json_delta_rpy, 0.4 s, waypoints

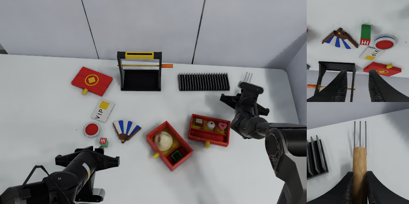R 501 -348 43, 79 -27 -54, -33 -94 -1, 16. L 236 137 140, 65 -6 -76, 0 100 -7, 25. Camera 11 -37 827, 50 2 -87, 5 -100 0

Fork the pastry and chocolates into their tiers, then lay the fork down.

{"right": {"position": {"x": 3.2, "y": -3.6, "z": -8.1}, "rotation": {"roll": -0.2, "pitch": -0.7, "yaw": -0.4}, "grip": 0.00}, "left": {"position": {"x": 0.1, "y": -0.1, "z": -0.2}}}
